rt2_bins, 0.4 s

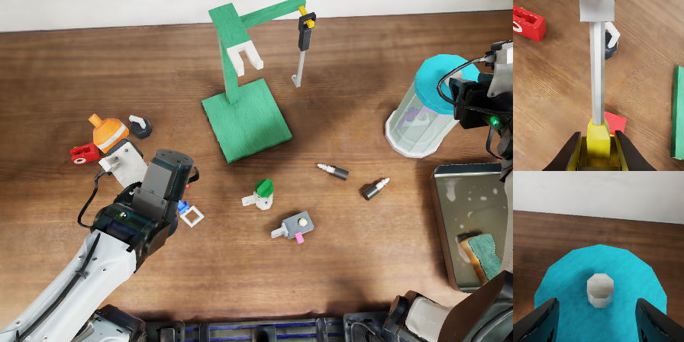R 394 -368 259, 86 11 -51, 13 -99 1, 50. L 292 202 150, 67 28 -68, 56 -80 23, 23. Camera -1 5 890, 36 0 -93, -4 -100 -1

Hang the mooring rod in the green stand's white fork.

0 128 128 128 128 128 128 119 132 94 139 158 99 88 255
